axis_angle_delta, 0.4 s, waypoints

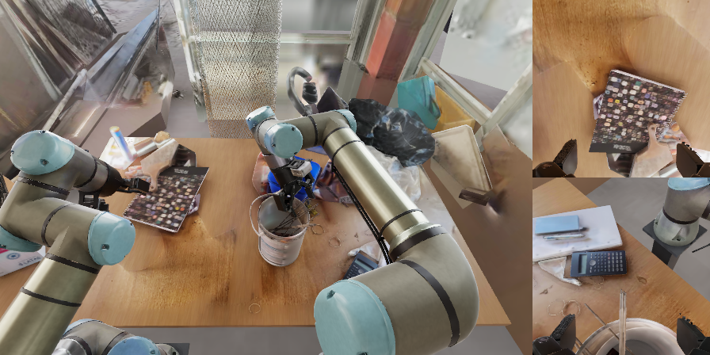R 382 -132 324, -32 -44 -84, -75 66 -5, 88. L 374 368 404, 45 2 -89, -2 100 1, 88. Camera -83 0 976, 67 -2 -74, -1 -100 2

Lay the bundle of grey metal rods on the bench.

right position: -2.1 -3.0 -6.0; rotation: -0.67 0.72 -0.19 0.3; gripper: 3.2
